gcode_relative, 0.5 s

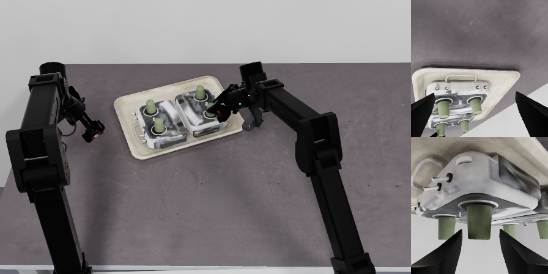R 572 -8 84, 39 69 -61, -87 50 0, 42. L 458 331 142, 45 -26 -85, 76 61 22, 92. Camera -392 40 979, 68 -2 -73, -2 -100 0

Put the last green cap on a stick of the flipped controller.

T1 G91 G1 X-76.5 Y-81.2 Z38.5 A-8.0 B-3.0 C-9.5 S84.5
T2 G91 G1 X0.0 Y0.0 Z0.0 A0.0 B0.0 C0.0 S92.2
